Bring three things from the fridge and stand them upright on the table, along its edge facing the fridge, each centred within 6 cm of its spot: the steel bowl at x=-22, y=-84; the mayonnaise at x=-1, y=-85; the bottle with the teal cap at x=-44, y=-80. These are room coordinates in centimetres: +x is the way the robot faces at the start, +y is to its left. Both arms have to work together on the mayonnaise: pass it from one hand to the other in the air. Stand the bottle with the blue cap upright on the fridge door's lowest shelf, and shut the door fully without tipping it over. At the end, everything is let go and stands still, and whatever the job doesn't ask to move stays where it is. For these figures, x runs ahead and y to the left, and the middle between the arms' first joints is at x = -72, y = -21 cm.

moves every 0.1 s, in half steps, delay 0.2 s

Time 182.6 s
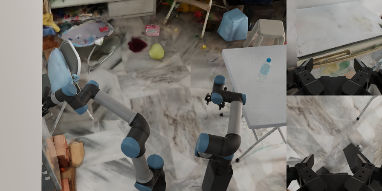C550 R633999653500600500585500448085 L344928582424564503503500600063

L467526509500498500460
L464528509500498500460
L463528508500498500460
L462528506500498500468
L462528506499498501483
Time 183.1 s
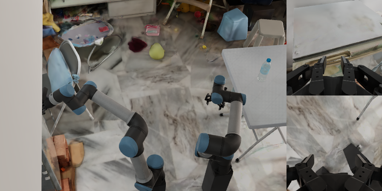C550 R633999653500600500585500448085 L340932583424565502503500600017

L462528506499498501494
L462528506499498501495
L462528506
L462528506
L463528508500498500500
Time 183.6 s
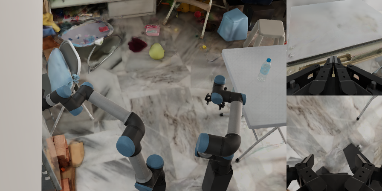C550 R633999653500600500585500448085 L335936585423564501502500600001

L463528508
L467530506
L472530505
L480530502
L487532501
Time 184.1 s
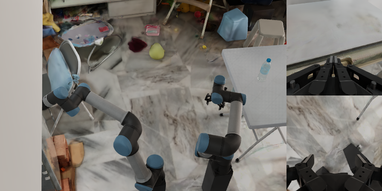C550 R633999653500600500585500448085 L329941586423564501501500600001

L493530501
L496528501
L501520501
L507512502
L517512506
